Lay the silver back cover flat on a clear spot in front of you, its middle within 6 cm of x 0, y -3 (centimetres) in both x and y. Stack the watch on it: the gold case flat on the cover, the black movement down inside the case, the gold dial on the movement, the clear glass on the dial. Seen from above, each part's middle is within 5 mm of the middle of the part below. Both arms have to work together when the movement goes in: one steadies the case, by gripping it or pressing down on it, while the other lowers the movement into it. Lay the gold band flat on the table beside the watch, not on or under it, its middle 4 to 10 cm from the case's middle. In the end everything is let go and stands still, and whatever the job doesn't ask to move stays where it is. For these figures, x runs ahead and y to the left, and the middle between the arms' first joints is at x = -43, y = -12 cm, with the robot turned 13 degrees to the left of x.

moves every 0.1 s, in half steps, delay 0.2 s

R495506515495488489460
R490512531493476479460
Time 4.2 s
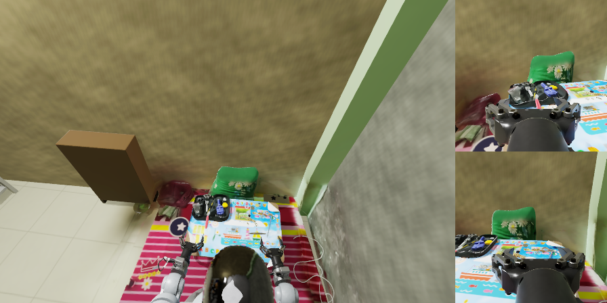C545 R566783367492524597600502507097e572766205 L459786372519527594598503480097e434761211

R494512538494470473460e628510560
R496518536492470471473e631502565
R492518537491468469484
R492516537492468471493
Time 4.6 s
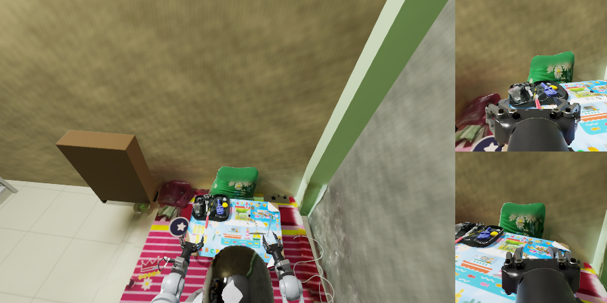C545 R564786374479531593596488526048e587768215 L459786372519527594598503480097e434761211

R494518536490470472500
R494520536490470472500
R492518537492470473500
R496520536492470471500
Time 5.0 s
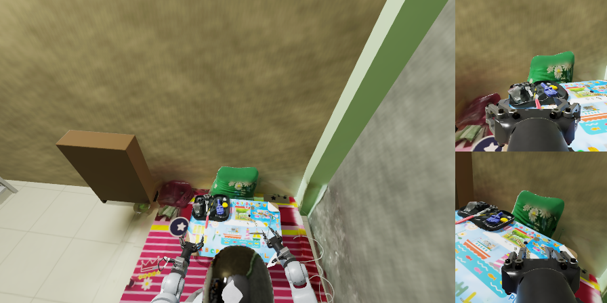C545 R561788381466543584583473548041e606766231 L459786372519527594598503480097e434761211

R496522536492470471500
R496520536492470471500
R495524534490472472500
R496522536490472474500
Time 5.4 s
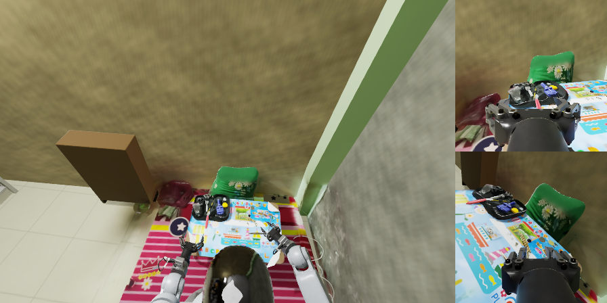C545 R559791389458554573564461566041e620761250 L459786372519527594598503480097e434761211

R495524534490470474500
R496524536490470472500
R495524534490472472500
R493522534490472474500
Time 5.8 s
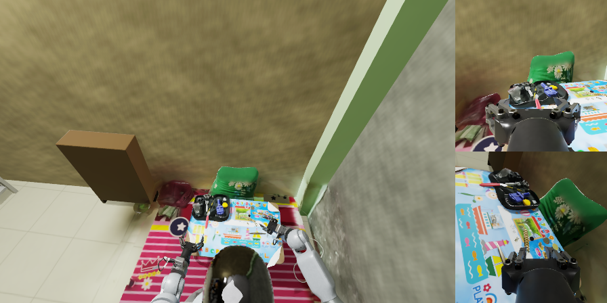C545 R558795397456569558537455582041e626754272 L459786372519527594598503480097e434761211

R491522535490472475500
R489522535490470475500
R489524535490470474500
R490522537490472474500
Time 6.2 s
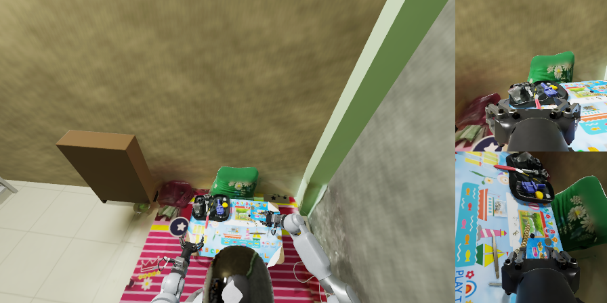C545 R557797403458579545513456589041e624749288 L459786372519527594598503480097e434761211

R485522536488472474500
R485520536488472474500
R485520536490470475500
R487520536490470475500e457452581
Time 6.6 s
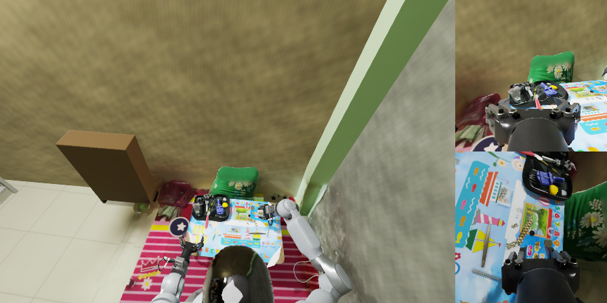C545 R555801411467589532486462591041e618743306 L459786372519527594598503480097e434761211

R489522535490472474500e452446580
R491524533490472472500
R489528531490470474500
R487524534490470474500
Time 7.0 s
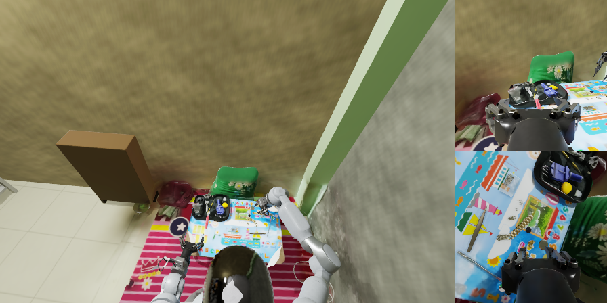C545 R554804419479596520460473588041e608735322 L459786372519527594598503480097e434761211

R490524529490474475500e428452561
R489522523491480479500e436454551
R500520518494484481500
R498514509496490491500
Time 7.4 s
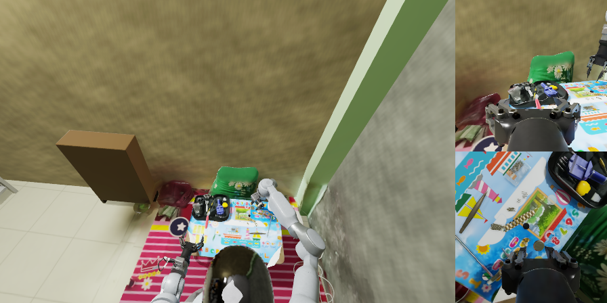C545 R552808425493599511439487578041e594727334 L459786372519527594598503480097e434761211

R496510509496492493500
R500510510498492490500e467476520
R494510511498490490500e462472521
R503510512497488488500
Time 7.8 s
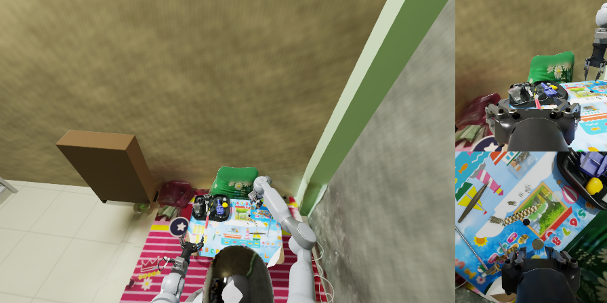C545 R551810427497600508434492575041e586724338 L459786372519527594598503480097e434761211

R500512510495490489500
R496508509496492493500
R495504505
hold
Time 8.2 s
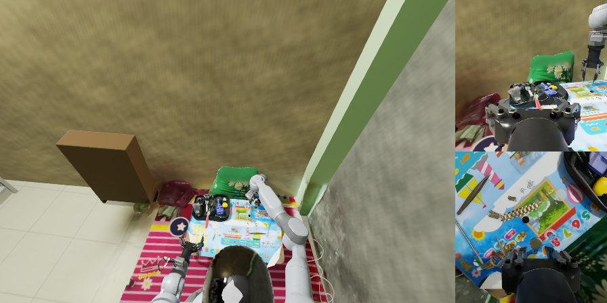C545 R551812429504600506428499570041e580721340 L459786372519527594598503480097e434761211

hold
hold
hold
R500504498
